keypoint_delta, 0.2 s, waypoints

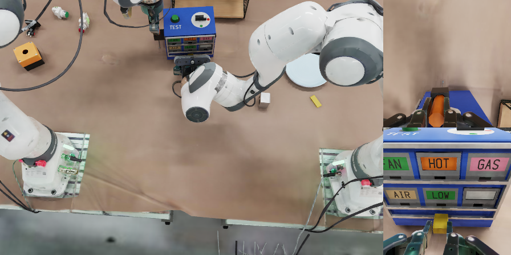R -4 1019 636, -4 51 86, 100 0 5, 23. L -128 918 707, 0 100 0, -6 0 100, 17. Camera 1061, 0 94 34, 100 0 0

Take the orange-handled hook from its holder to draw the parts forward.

R500500500523500501477500499 L502489502500501482498501517
